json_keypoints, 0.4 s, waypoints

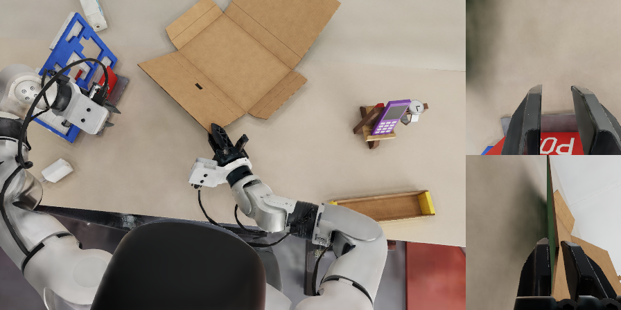R 315 65 55, 77 61 -18, 42 -28 86, 11. L 298 267 72, 15 -46 -87, -87 36 -34, 24. Camera 83 -21 684, 29 6 -96, 19 -98 0
{"right": {"points": [222.1, -7.7, 77.4, 308.5, 69.4, 42.1, 321.6, 60.7, 68.7]}, "left": {"points": [279.4, 322.3, 176.8, 278.7, 274.8, 64.5, 316.7, 259.3, 79.3]}}

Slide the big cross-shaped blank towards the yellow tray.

{"right": {"points": [214.1, -18.4, 77.8, 300.2, 60.1, 47.4, 308.9, 54.7, 64.6]}, "left": {"points": [279.7, 322.4, 176.7, 278.8, 274.8, 64.4, 316.7, 259.2, 79.2]}}
